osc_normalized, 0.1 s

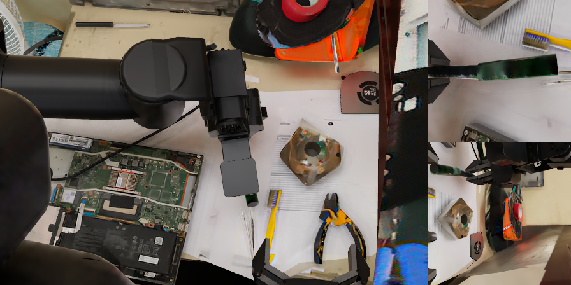R 199 -231 114, 95 13 -27, 13 -99 -2, 107. L 362 -100 48, 16 -2 -99, -30 95 -7, 15. Camera 40 -192 879, 33 14 -93, 21 -98 -8

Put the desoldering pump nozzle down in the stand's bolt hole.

[0.000, 0.000, 0.000, 0.000, 0.000, 0.000, -1.00, 0.003, -0.009, 0.062, -0.090, 0.041, 0.072, 1.00]
